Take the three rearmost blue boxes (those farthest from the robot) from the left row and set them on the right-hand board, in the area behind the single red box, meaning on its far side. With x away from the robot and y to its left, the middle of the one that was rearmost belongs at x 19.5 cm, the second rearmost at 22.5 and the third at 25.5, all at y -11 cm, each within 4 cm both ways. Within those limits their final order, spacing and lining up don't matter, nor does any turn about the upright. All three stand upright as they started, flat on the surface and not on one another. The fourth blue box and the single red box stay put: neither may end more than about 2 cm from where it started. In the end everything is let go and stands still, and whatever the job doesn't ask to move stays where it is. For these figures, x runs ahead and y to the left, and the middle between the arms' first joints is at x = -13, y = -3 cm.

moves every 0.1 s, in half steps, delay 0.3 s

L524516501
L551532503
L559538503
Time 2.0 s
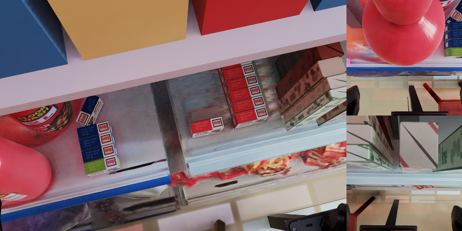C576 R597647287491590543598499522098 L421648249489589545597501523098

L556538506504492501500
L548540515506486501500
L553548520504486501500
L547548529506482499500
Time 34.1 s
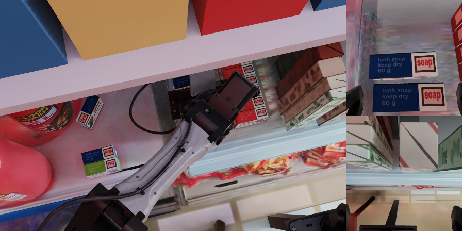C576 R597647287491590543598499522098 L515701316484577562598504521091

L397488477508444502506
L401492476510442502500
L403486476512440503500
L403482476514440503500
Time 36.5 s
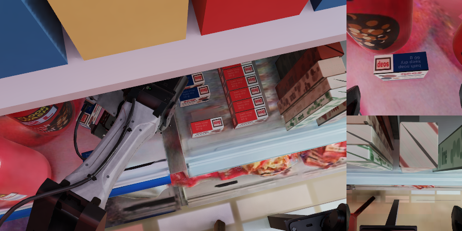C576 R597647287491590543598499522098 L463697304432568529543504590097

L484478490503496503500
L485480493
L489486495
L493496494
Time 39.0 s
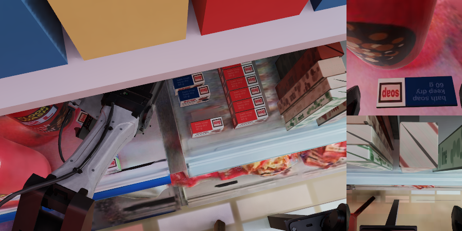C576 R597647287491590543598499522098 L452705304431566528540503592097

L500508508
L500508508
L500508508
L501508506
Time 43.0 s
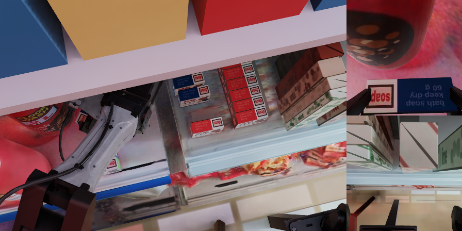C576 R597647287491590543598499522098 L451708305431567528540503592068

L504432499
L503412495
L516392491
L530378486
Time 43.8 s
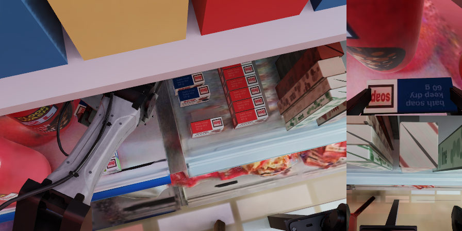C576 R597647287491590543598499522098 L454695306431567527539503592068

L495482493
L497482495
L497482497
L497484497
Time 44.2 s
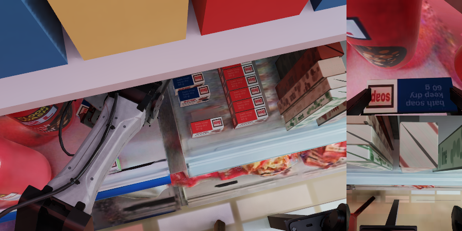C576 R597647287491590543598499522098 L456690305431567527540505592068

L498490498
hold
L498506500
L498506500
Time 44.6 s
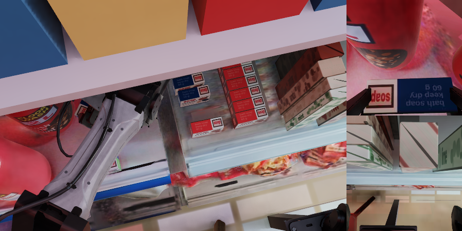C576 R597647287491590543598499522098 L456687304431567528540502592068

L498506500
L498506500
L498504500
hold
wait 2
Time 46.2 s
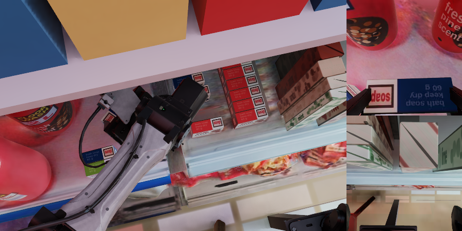C576 R597647287491590543598499522098 L472688300438567541559504581068

L584480511505542497500
L570480509505536495500
L581480514503540495500
L589482516503544495500
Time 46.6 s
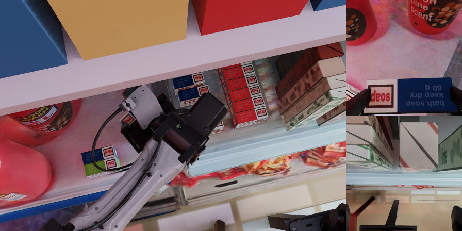C576 R597647287491590543598499522098 L484688299448567553574505567068

L580482518504538493500
L589484524504540493500
L595486534502542492500
L591486535502538492500
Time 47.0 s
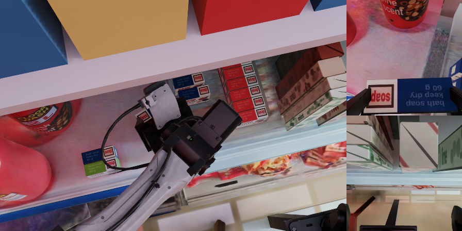C576 R597647287491590543598499522098 L493687299457566561585507552068

L596508540504538491500
L596538540504536493500
L596562538501536494500
L579578530499528494500
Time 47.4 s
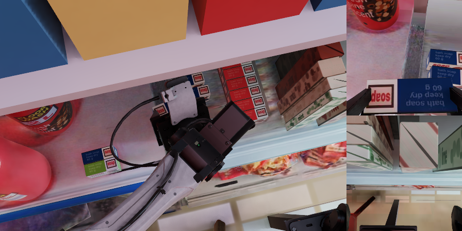C576 R597647287491590543598499522098 L503685302468567567593506537068

L561576520499518494500
L546566516502512492500
L540552515504508491500
L536544512504508491500
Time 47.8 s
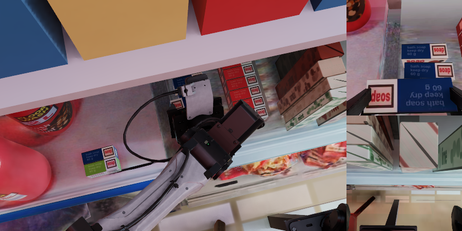C576 R597647287491590543598499522098 L511692305477567570596506526068

L536532512504508491500
L533530509504508491500
L531528509502506492500
L529532507502506492500
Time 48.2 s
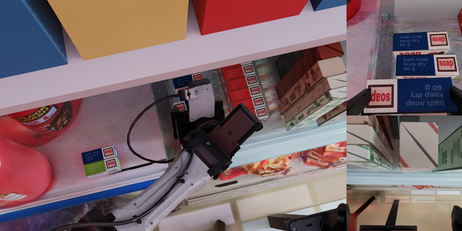C576 R597647287491590543598499522098 L513700306478568570597507524068

L529532507502506492500
L529534507502506492500
L527532506501506494500
L527526506501506494500
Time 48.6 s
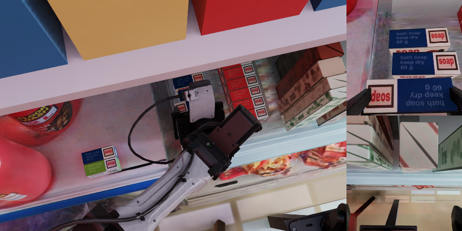C576 R597647287491590543598499522098 L513703306479567571597506523068

L527520506501506494500
L525516506501506494500
L525516506501506494500
L522514503501506494500
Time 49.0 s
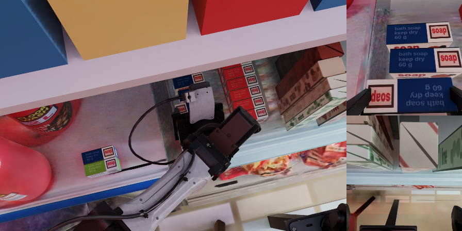C576 R597647287491590543598499522098 L514706307479567571597506523068

L516508502501504496500
L508502502
L504502501
hold
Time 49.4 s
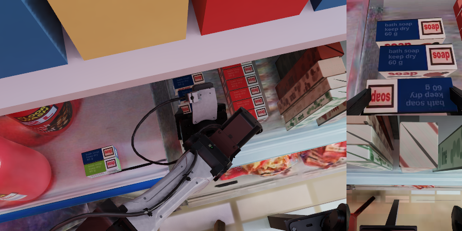C576 R597647287491590543598499522098 L516707307481567572597504522068

hold
hold
L498500500498500500525
L500500500498500500525
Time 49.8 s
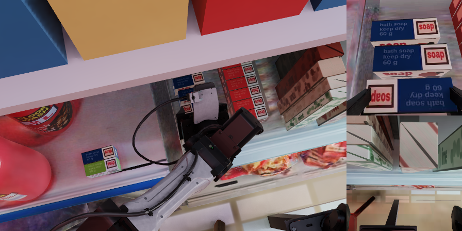C576 R597647287491590543598499522098 L517707307483567572598503521068

L498500500498500500515
hold
hold
hold
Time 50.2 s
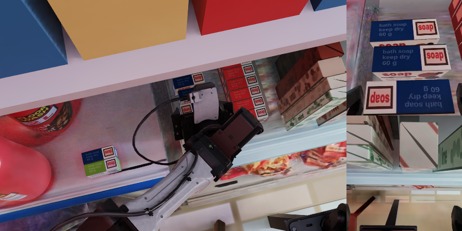C576 R597647287491590543598499522098 L517707307483567573598502521091

L498470500
L498438500
L480410489
L460390479
L436396465505500497507
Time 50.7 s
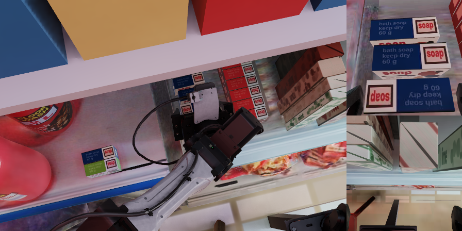C576 R597647287491590543598499522098 L517707307483568572598503520091

L425412459505500497507
L420446462
L444472477
L455482482
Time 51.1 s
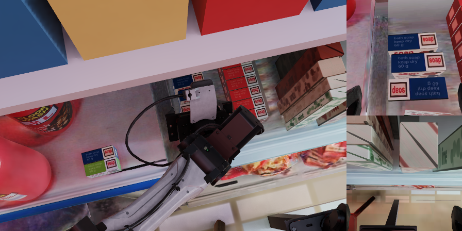C576 R597647287491590543598499522098 L515696304484568571598503519094

L461480483
L459476483
L464468488507498495500
L471468491508498494500
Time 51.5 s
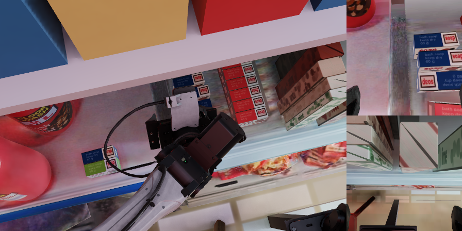C576 R597647287491590543598499522098 L505691299483568571598504520097

L477472495508498494500
L477476495508498494500
L477476495508498494500
L477474495508498494500
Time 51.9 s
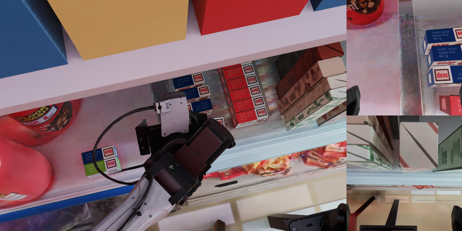C576 R597647287491590543598499522098 L500691296482569570598506519097

L480474498508498494500
L485476501508498494500
L489478502505498495500
L493480503505498495500
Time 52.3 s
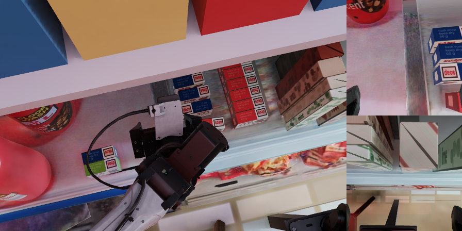C576 R597647287491590543598499522098 L497690294482569570598506519097

L493480503505498495500
L491480502505498495500
L493482503505498495500
L496488501505498497500
L498496502
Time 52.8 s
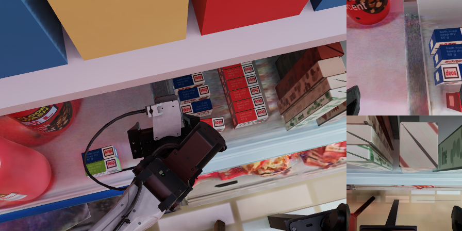C576 R597647287491590543598499522098 L497690294482569571598505519097

hold
hold
hold
hold
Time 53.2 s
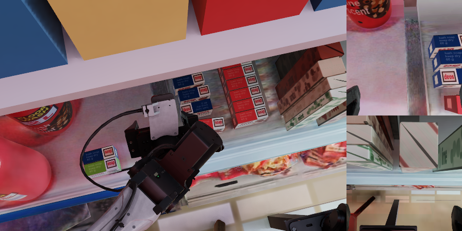C576 R597647287491590543598499522098 L496687295483567572598503520097

hold
hold
hold
hold
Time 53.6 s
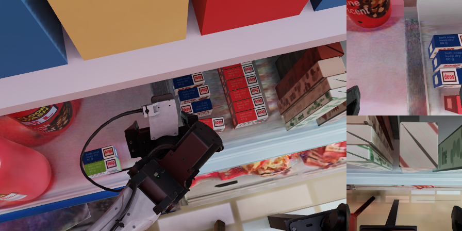C576 R597647287491590543598499522098 L496687295483567572598502520097

hold
hold
hold
hold
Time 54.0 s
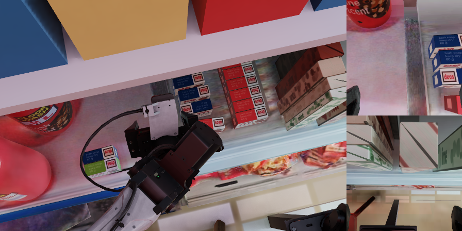C576 R597647287491590543598499522098 L496687295483567572598502520097

hold
hold
hold
hold
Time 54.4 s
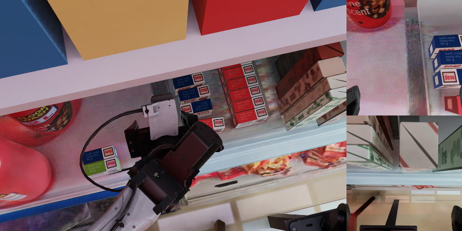C576 R597647287491590543598499522098 L496687295483567572598503520097

done
